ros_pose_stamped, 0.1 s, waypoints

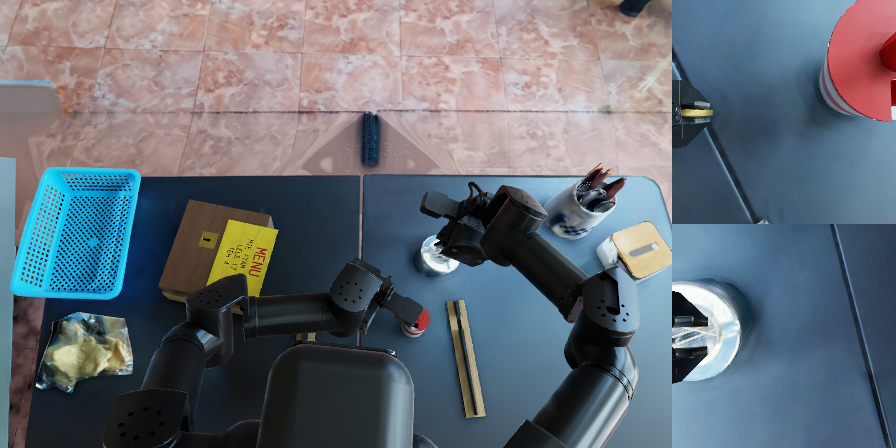R 526 -228 89, 6 31 -95, 98 -21 0, 14. L 368 -44 25, -1 0 -100, -89 45 1, 4. Camera 40 -1 1257, 40 2 -92, 8 -100 1
right_pose: {position: {x: 0.5264, y: -0.2280, z: 0.0889}, orientation: {x: -0.767, y: -0.622, z: -0.122, w: 0.102}}
right_gripper: {position: 0.0137}
left_pose: {position: {x: 0.3683, y: -0.0437, z: 0.0249}, orientation: {x: 0.525, y: -0.851, z: -0.001, w: 0.004}}
left_gripper: {position: 0.0043}

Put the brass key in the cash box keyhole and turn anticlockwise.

right_pose: {position: {x: 0.5261, y: -0.2281, z: 0.0883}, orientation: {x: -0.765, y: -0.625, z: -0.122, w: 0.097}}
right_gripper: {position: 0.0150}
left_pose: {position: {x: 0.3680, y: -0.0434, z: 0.0257}, orientation: {x: 0.406, y: -0.914, z: 0.001, w: 0.001}}
left_gripper: {position: 0.0000}
